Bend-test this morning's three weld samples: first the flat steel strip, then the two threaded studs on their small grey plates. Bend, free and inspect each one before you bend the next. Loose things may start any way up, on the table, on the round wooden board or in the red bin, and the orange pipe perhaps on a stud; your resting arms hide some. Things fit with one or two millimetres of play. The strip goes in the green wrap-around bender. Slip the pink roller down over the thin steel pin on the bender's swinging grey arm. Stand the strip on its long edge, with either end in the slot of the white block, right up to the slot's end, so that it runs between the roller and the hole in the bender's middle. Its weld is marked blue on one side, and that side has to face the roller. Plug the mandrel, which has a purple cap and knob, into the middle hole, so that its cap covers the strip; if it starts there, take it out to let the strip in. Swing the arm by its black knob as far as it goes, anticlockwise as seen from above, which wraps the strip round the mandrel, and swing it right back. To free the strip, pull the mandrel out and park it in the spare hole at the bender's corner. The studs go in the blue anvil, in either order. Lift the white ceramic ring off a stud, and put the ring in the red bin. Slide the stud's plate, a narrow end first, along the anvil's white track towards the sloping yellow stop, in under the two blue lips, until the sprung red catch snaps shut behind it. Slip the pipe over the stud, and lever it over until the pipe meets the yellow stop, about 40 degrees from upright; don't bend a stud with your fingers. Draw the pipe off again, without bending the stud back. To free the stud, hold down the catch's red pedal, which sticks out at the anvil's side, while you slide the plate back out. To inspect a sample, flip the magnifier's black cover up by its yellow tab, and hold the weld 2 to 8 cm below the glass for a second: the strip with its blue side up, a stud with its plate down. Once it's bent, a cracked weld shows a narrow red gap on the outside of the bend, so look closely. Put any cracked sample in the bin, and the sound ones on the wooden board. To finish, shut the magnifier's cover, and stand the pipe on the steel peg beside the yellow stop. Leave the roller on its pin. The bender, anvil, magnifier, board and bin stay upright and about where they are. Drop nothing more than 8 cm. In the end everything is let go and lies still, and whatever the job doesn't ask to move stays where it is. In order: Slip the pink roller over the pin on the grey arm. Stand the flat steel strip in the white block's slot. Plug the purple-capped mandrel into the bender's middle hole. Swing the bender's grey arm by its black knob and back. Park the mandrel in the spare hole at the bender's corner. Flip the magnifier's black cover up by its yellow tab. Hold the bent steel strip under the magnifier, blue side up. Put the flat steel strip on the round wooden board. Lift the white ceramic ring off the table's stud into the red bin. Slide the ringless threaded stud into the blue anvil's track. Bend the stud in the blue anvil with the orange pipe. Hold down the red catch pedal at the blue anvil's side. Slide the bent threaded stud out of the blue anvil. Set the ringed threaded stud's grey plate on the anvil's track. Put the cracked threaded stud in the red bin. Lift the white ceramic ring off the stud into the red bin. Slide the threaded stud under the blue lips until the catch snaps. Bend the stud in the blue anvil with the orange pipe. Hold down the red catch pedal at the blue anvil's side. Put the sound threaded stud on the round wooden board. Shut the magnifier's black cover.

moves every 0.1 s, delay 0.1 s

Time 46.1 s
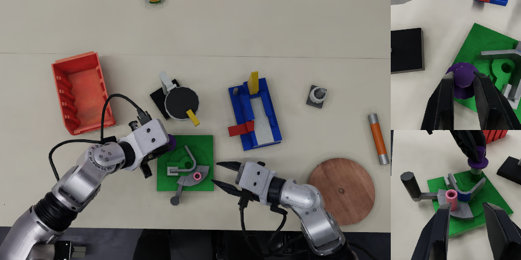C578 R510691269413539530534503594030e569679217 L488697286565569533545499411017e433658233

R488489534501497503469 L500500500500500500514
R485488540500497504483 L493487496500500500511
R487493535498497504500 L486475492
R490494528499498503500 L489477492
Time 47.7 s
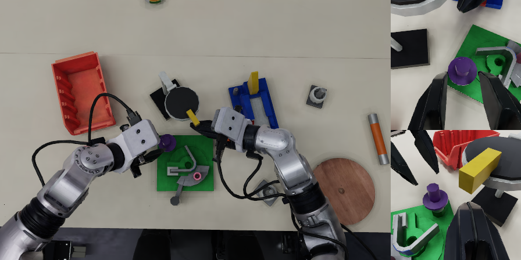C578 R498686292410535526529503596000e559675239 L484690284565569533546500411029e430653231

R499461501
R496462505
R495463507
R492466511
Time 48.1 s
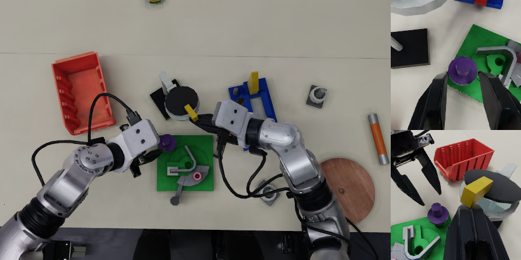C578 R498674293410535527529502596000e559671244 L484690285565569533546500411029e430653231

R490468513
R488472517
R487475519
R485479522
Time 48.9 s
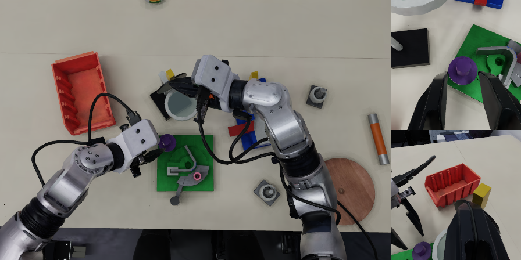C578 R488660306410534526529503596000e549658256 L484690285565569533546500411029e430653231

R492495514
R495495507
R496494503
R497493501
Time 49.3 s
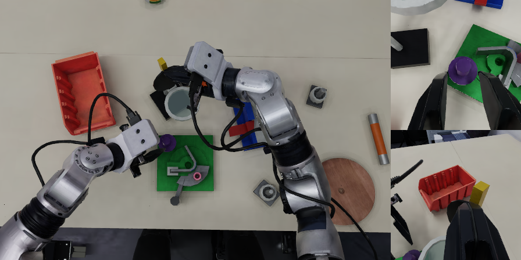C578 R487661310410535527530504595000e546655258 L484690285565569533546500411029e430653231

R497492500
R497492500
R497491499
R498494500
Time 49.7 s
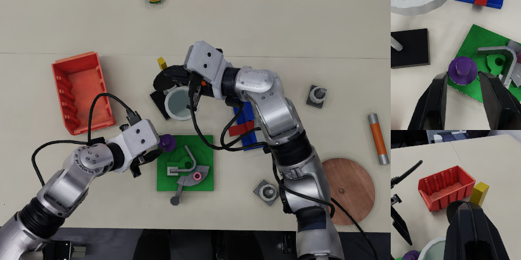C578 R486660310410534527529503596000e546655258 L484690285565569533546500411029e430653231

R499496500
R499498500
hold
hold
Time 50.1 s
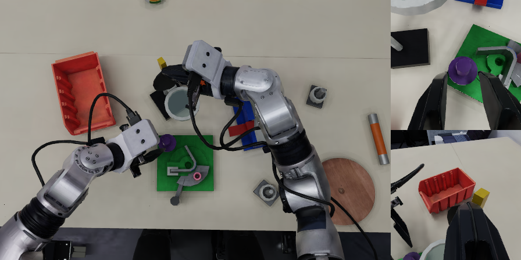C578 R486659310410534526529502596000e547655258 L484690285565569533546500411029e430652232

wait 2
R506494497 L504495496501508507500
R512488493 L508490493502516513500
R521500489496503509500 L510490490503522518500
R526517487490506518500 L509495489501523519500
R533524485489511522500 L509498491501523520500
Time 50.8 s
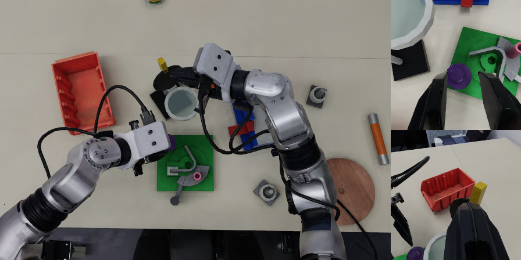C578 R492662306408528528532511594000e551661253 L488685282559578522523509403029e432648238

R538519484491515522500 L509501492502523519500
R543518478492518520500 L510504492502524519500
R547517473492519518500 L509504494503524519500
R548514466492520515539 L510505496504524519500
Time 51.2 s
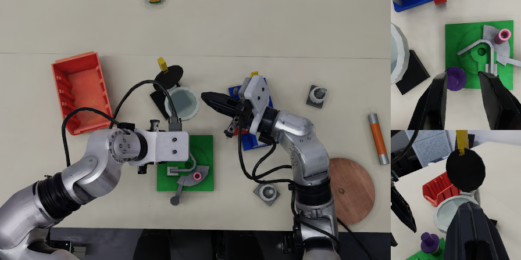C578 R508672299412511546547532582000e556677236 L492684280545589510491515402029e437643246

R547513462492520512539 L508506497504523519500
R541509460492518508529 L508508497504523519500
R535507459492516505509 L507508498505523519500
R525504463492512503500 L507509499506523519500
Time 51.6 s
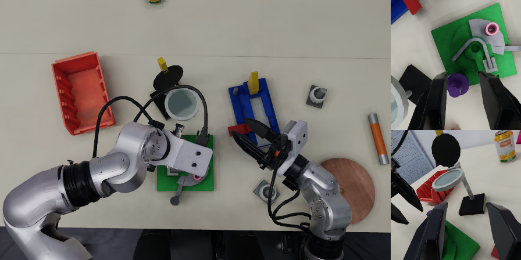C578 R524677286425508566561546564039e556684215 L495686278527596504460515410029e443639252

R518503466493509501500 L506510500506523519500
R509502475494505500500 L505511501506523519500
R505503481495502499500 L504512502506524519500
R500502489497500500500 L503512504505523517500
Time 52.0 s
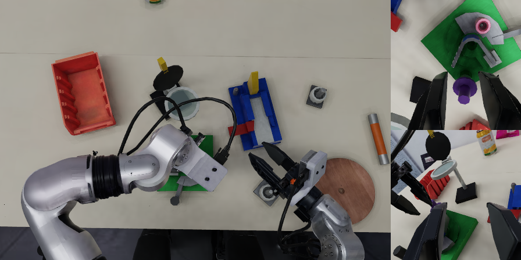C578 R529677278432511573567550555038e555685205 L497689277508600505433509426029e451637257

R498504492 L503512505504522516500
R497504494 L502511506503518512500
R497505495 L501509507503516510500e514490505
R497504495 L500506506502511506500e510489503
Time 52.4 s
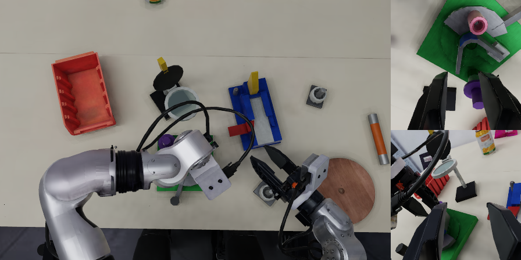C578 R529677277433512573568550555038e556684204 L498694278494599508417500444029e456636260

R497504495e506497493 L500504504501508504500
R497503496e506498495 L500504501500504502500
R498501498 L502501502501503501500
L502499502
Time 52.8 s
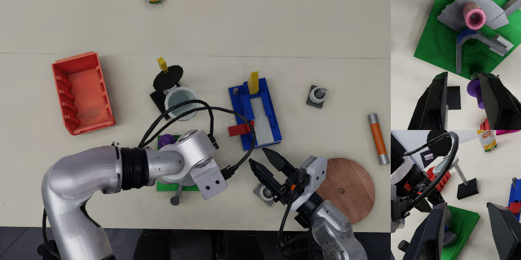C578 R529677276432512572567551554038e557684202 L497695278492599509414498449029e458634260

L502499502
L502499502
L502498502
L501498502
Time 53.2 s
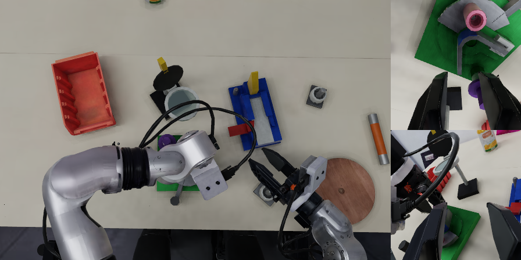C578 R529678276432512572567551554039e556684202 L498695279492599509414498450029e458634260

hold
hold
hold
L499510502501499500500
L498521505501498500500
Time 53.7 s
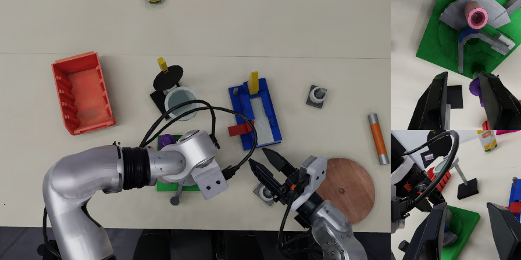C578 R529678276432513572567551554039e557684202 L498695279492599510413498450029e459635261

L497526505
L497524505
L497516503
L498511502
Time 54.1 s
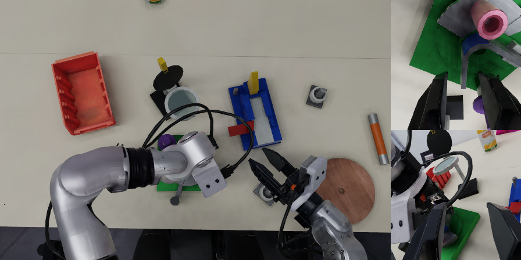C578 R529678276432513572567551554039e557684202 L497703280492599510414498448029e460638261

L499506501501500501470
L499504500500500501470
L499502499500500500484
L499501500
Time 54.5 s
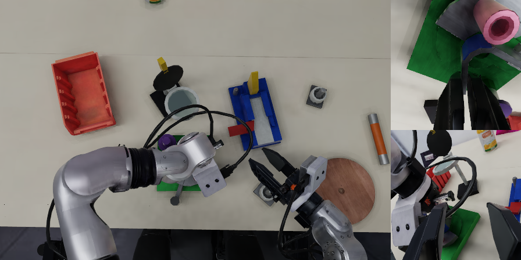C578 R529678276432513572567551554039e557684202 L497704281491599511414498449005e460639261

L499501499
L499501500
L499491500
L498481500
L500473500
L502469500
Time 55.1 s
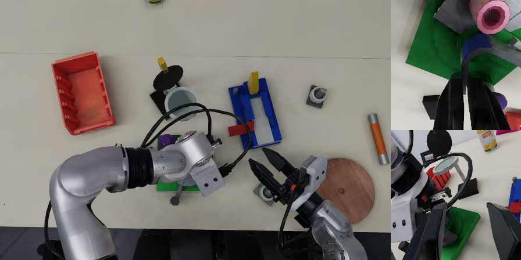C578 R529678276432513572567551554039e557684202 L496700282491599512415499448005e458637260

L505474499500494491496
L506478500502487483496
L510480502503482478496
L514481503503482476496
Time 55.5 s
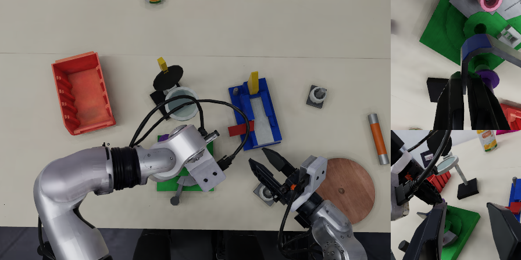C578 R529678276432513572567551554039e557684202 L497692282504599514423512437005e454635259

L518481506504481476496
L520481509504481476496
L522482510505481476496
L521482511505480476496
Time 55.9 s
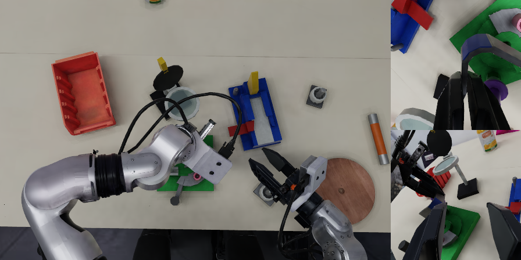C578 R529678276432513572567551554039e557684202 L503687285527594521447533422005e450638257

L522482510505480476496
L524482510505481475496
L525484509505481475496
L524485509505481476496
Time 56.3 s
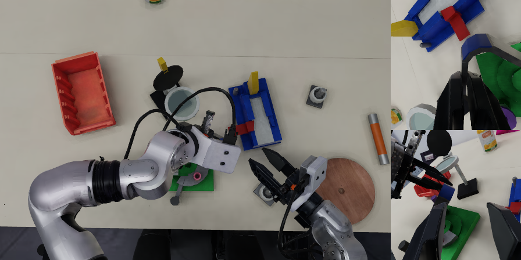C578 R529678276432513572567551554039e557684202 L511684288546582534479547414005e450646256

L521486506506482477496
L518487505506482479496
L514489503505485482496
L511490502505488485496
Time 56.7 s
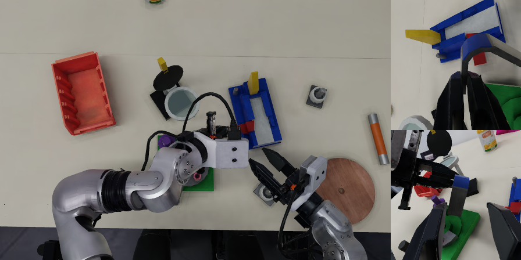C578 R529678276432513572567551554039e557684202 L518682289556568548511551415005e454658254

L506492502504492490496
L506491501504495493496
L504492501503498496496
L504494499502500497496
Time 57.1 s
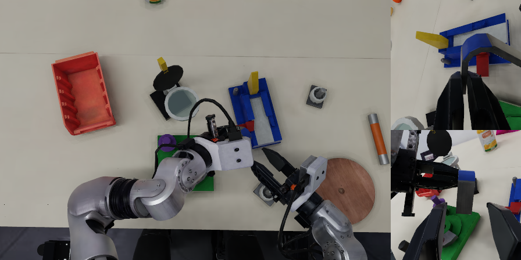C578 R529678276432513572567551554039e557684202 L520681290557562554522551417005e457663252

L503495499
L503496499
L503496499
L503496499
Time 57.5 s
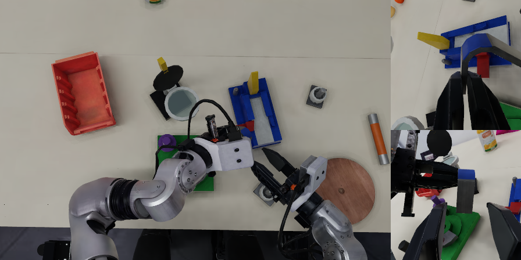C578 R529678276432513572567551554039e557684202 L520681290557561554523552418005e457664252

L502497499
hold
hold
hold
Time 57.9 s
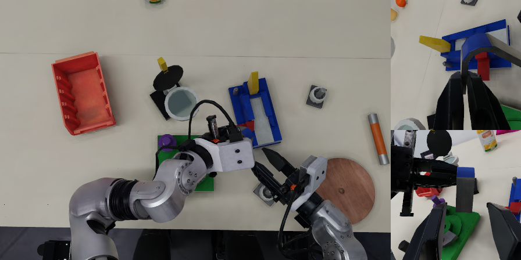C578 R529678276432513572567551554039e556684203 L520680289558560555523552418005e457664252

hold
R495501504498501499500
R491501507497503498500
R490501507498502498500
R491502506
R493502506
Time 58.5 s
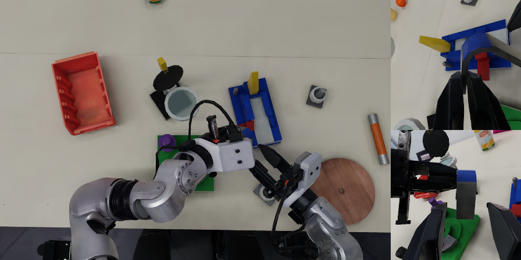C578 R526678278434515573569551552039e555685205 L520680289558560555523552418005e457664252

R494502507
R494502507
R494502507
R496501506
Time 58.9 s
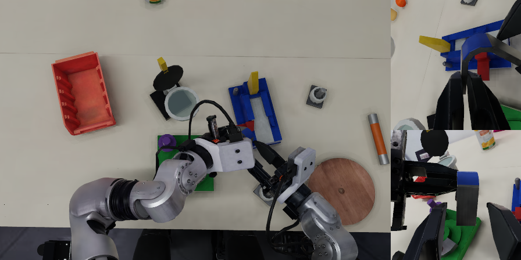C578 R524679280434516573569551551039e554685207 L520680289558560554523552418005e457664252

R497500504e504499502
R497500504e504499502
R496498502501499501470
R498499502500500501470
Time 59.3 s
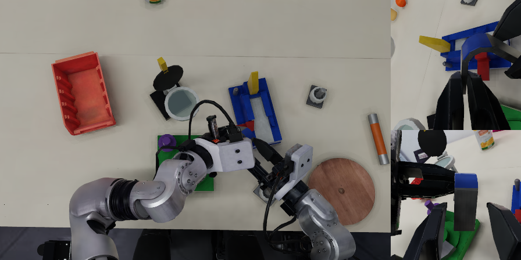C578 R523679281434517573569551551026e555685207 L520680289558560555523552418005e457664252

R498498501500500501483
R500498502500500500490
R500498501500500500490
R500498501501500500490
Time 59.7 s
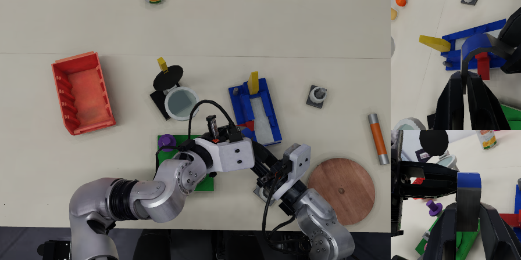C578 R523679281433516573569551551019e555685208 L520680290558560555523552418005e457664252

hold
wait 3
L500501500500500500514
L500501500500500500511
L500501500500500501508
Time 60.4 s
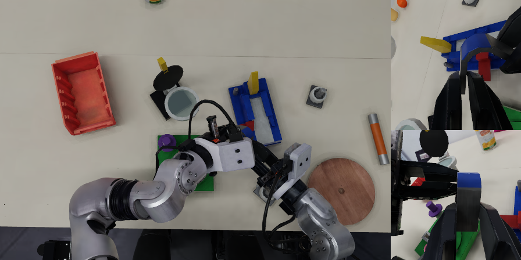C578 R523679282434516573569551551019e555685208 L521680290559560555523553418015e457664252

L499502500
L499502500
hold
L494495496
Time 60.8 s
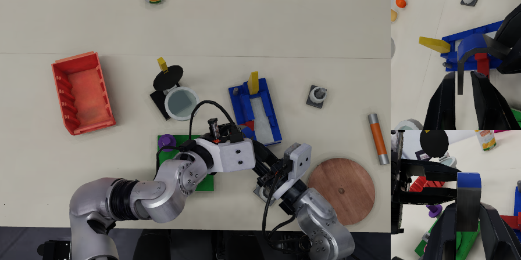C578 R523679282434516573569551551019e555685208 L521680289558560555523553418015e457664252

L489489491
L486485487
L485485485
R484516502503497490490 L477488481491502494500
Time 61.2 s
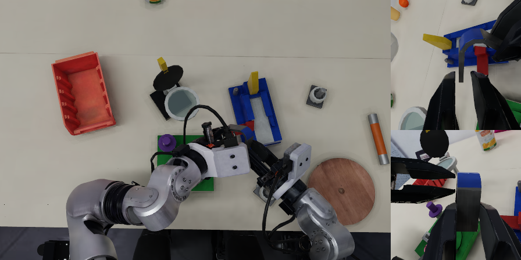C578 R523679282434516573569551552019e555685208 L517676286558560555523553418015e453663250

R468531505507494481490 L469492478483504488500
R458537510510488476490 L462499477480505485515
R456534514511484476490 L462500477482506484515
R463527515509480477490 L464502480485506485509e457492445
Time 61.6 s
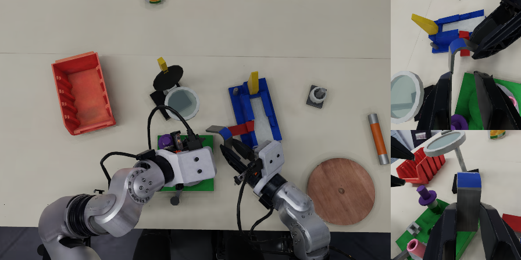C578 R511689285430526567571528564019e556684213 L503677278567563538526529408028e442663240

R469524512505478478490 L466501484487505486500e468489450
R475518516505479483490 L473499487489505487500
R477514520506480487490 L477498490491504488500
R483508524507488495490 L482498494494502492500
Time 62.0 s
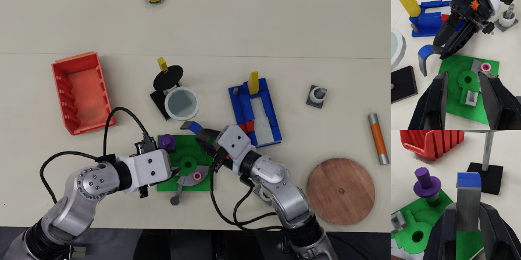C578 R500696290421538548555509583019e557682227 L491679273577558525524510403029e432661225

R488503526509496502490 L487498496496501495500
R493499521508501505490 L493498497498501497500
R495495517507502504490 L496499498
R498493511505501502490 L498500498
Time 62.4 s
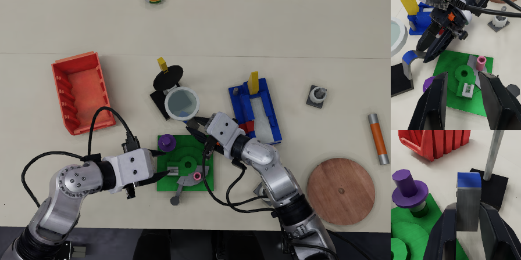C578 R497698296419534547551504586019e555680233 L488679272580556523523507403029e430661222

R500493508504501501490 L498500499
R501493506503501501490
R501493506 L499500498
R501493506
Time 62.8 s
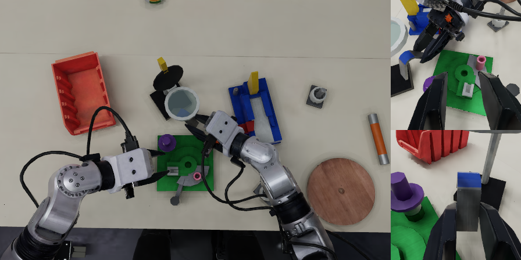C578 R497698297418533548551503586019e554680233 L488679272580556523523506403029e430661221

R501493505
R501494505
R501496503
R500497502
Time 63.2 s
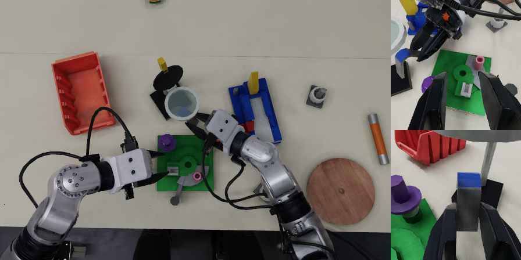C578 R497697298419532549552502585019e555680233 L488679272580555522523505403029e430661221

hold
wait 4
R522493490501506500490
R544487480503512500490
R559482472503515500490
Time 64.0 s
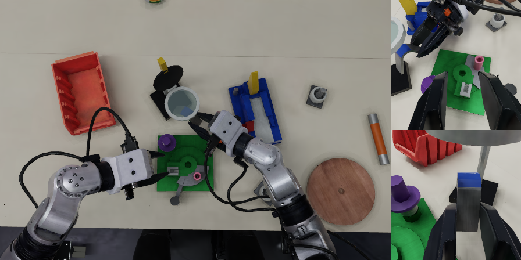C578 R504696295422532555558501582019e558681227 L488679272580556522523505403029e430661221

R561478473504516501490
R564478476504516501490
R566481478503516500490
R568485480502515499490 L523509495499503502500
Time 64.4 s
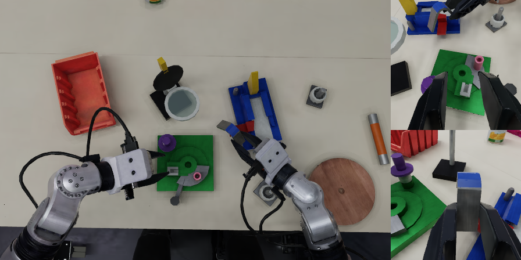C578 R527691285436530570573499568019e567680209 L488679272580556522523505403029e431662223

R569488480502514499490 L546518490498507504500
R571493480502513499490 L564523484496510505500
R572497478502513499490 L566527481495509507500
R573503477502513500490 L565528480495509508526
